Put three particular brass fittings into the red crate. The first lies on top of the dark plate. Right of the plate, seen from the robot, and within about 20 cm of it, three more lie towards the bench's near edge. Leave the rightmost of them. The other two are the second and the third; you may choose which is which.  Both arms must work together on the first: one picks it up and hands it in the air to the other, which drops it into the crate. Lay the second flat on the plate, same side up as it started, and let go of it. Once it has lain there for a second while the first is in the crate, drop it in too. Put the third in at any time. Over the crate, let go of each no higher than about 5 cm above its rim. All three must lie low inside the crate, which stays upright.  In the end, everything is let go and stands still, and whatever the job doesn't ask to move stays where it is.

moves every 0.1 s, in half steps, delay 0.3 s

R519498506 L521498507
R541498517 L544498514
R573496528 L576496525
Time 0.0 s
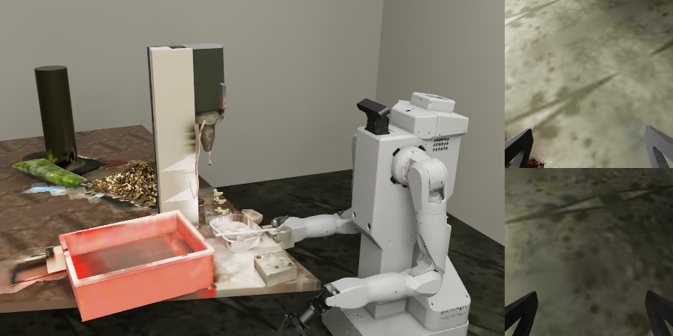C520 R475811787421560486469482593089e624781826 L523813648428562469472514595089e667781701 E500527

R596502536 L601502533
R617492528 L619486543
R628480519 L623470555
R628460496492498498500 L600452560506518506500
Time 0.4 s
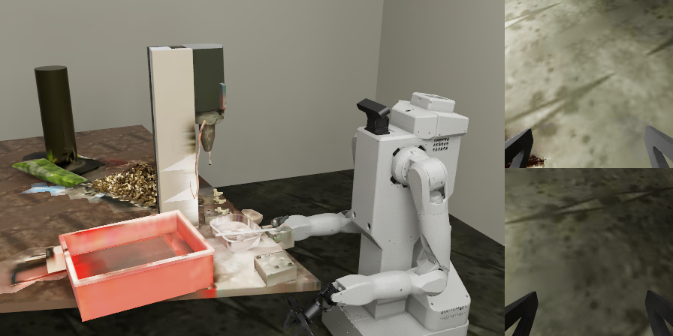C520 R485807790420558485469482593089e634781829 L533809653427561470472514595089e676781704 E500527

R623448477484496499500 L581442560513538513500
R604440460481496500500 L564434555512546514500
R588438451484496499500 L553424538506542515500
R569444449485496499500 L534430545506536515500
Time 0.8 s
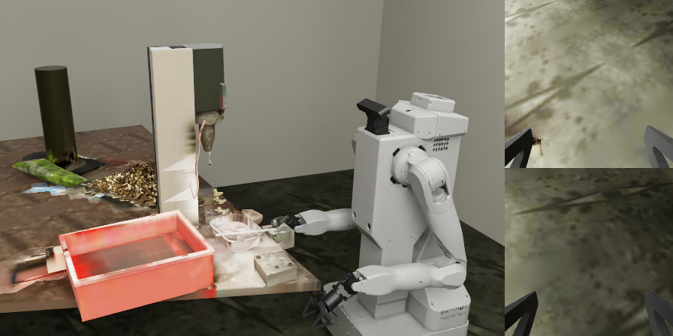C520 R508799790420558481468486594089e653778832 L550800667421559484485506599089e696776705 E500527

R555450455487496500500 L526438544506532513500
R542466469490498499500 L521458532506524508500
R535478478492498498500 L518468521504518506500
R526488485 L513478511503510503500
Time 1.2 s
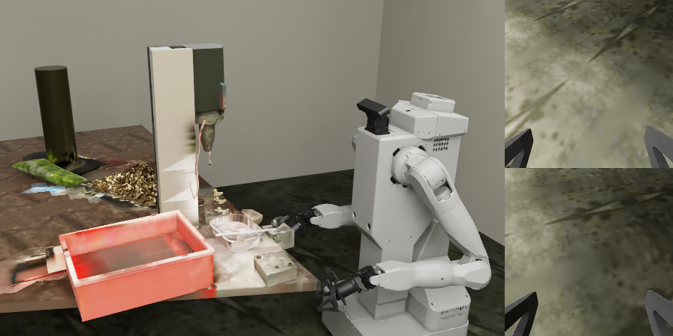C520 R521786780420554473465495593089e666774830 L557785675414550509511502599089e710769693 E500527

R520494490 L510486509502506501500
R512498496e504496514 L507494504
R507502498e499498515 L506500502
R504506499 L506504500
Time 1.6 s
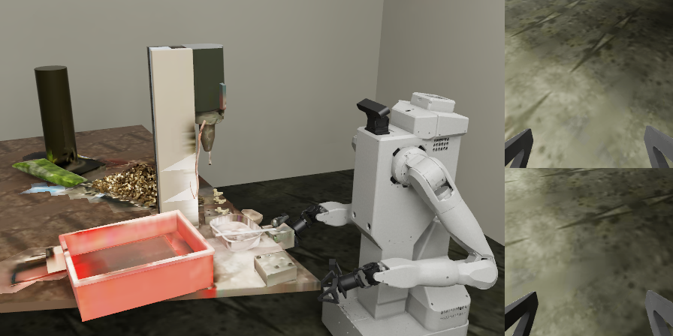C520 R526782777421554470464499593089e670773829 L559780678413547517520500598089e712767689 E500527

R503506503 L506504500
R504504501 L506504500
R502504501
hold
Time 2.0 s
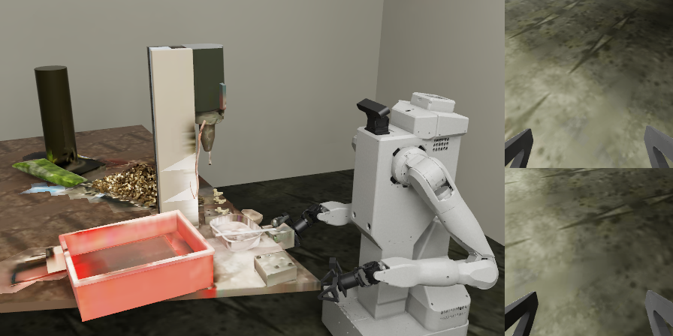C520 R527782776421554470464499593089e670773830 L559780679413547518520500598089e713767689 E500527

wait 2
R503488499e501486503 L500486500e501486498
R500472500e501472503 L500472500e500472500
R500458500e501460503 L500460500e500462500
R500456500e500458500 L500458500e500458500
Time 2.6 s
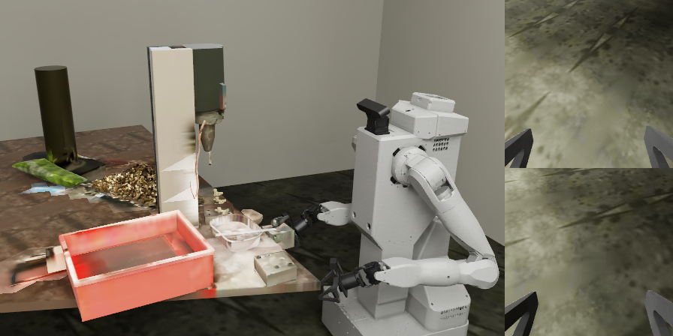C520 R527782776421554470464499593089e670771830 L560780678413547518520500598089e713765689 E500527

R500454500e500456500 L500456500e500456500
R498452499e500456500 L500454500e500456500
R497452501e500456500 L500454500e500456500
R497452501e500456500 L500456500e500456500
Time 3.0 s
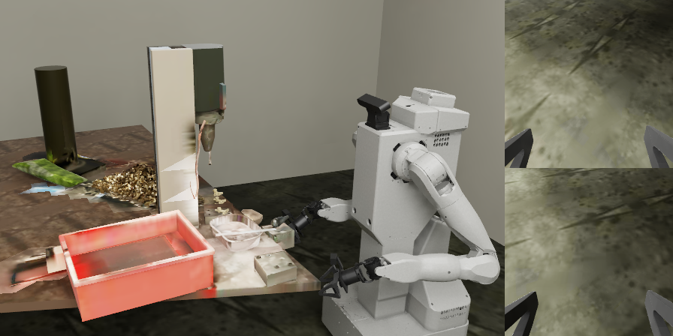C520 R527776776422554470464499593089e670766830 L560773678413547518520500598089e713760689 E500527

R498452499e500454500 L500456500e500454500
R498452499e500454500 L500456500e500454500
R498452499e500456500 L500456500e500456500
R498452499e500456500 L500456500e500456500
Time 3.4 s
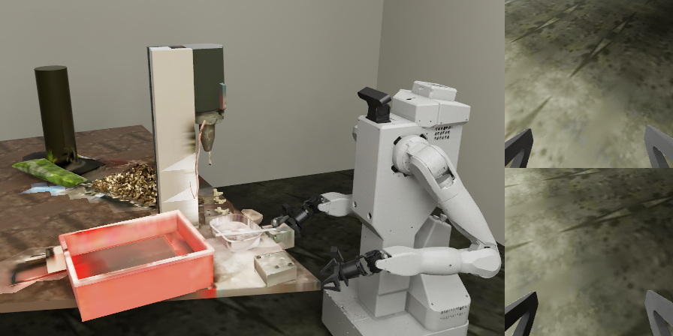C520 R527769776422554470464499593089e670759830 L560766678413547518520500598089e713753689 E500527

R499452502e500456500 L500456500e500456500
R498452499e500456500 L500456500e500456500
R498454499e500456500 L500456500e500456500
R500454500e500454500 L500456500e500454500
